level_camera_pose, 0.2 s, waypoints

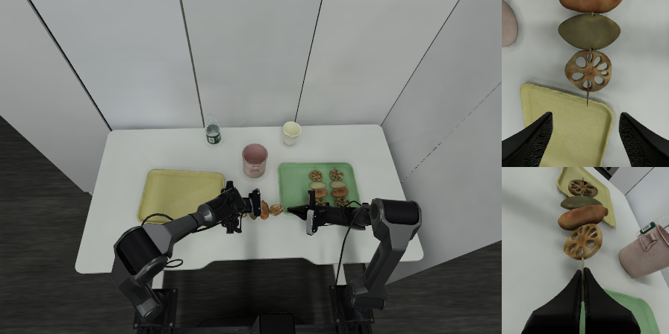R 158 968 393, -87 40 30, 0 -60 80, 1. L -57 917 374, -9 95 30, 3 31 -95, 69. Camera 1034, 1 86 50, 100 -2 0
R539742348413540530500440580001 L486729343491595530503531405069

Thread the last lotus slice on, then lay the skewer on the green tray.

R540742348414540532503441581000 L477728342491597522503523403070
